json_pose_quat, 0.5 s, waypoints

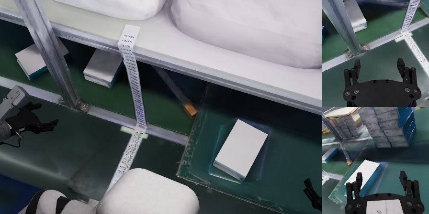R 359 -359 205, 83 53 -17, 46 -82 -35, 70. L 254 427 224, 75 -31 -59, -38 -93 1, 70. Camera -62 -63 1279, 40 16 -90, 38 -93 0
{"right": {"position": [0.359, -0.359, 0.205], "rotation": [0.290, -0.762, -0.080, -0.573], "gripper": 0.070}, "left": {"position": [0.254, 0.427, 0.224], "rotation": [0.091, 0.875, -0.171, 0.444], "gripper": 0.070}}

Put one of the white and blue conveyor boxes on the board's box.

{"right": {"position": [0.457, -0.254, 0.205], "rotation": [0.457, -0.664, 0.005, -0.592]}}
